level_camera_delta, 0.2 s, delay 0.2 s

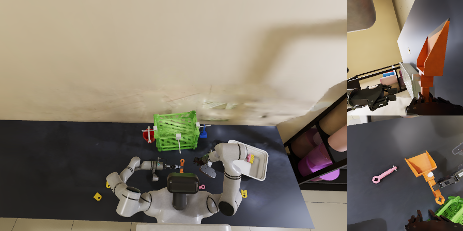R 147 1219 402, -34 93 14, -85 -36 39, 22. L 43 1288 395, 98 20 0, -20 95 26, 14. Camera 1422, -1 84 54, 100 1 0

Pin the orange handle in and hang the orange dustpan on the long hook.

R500500500500500500501 L479480485526501492486
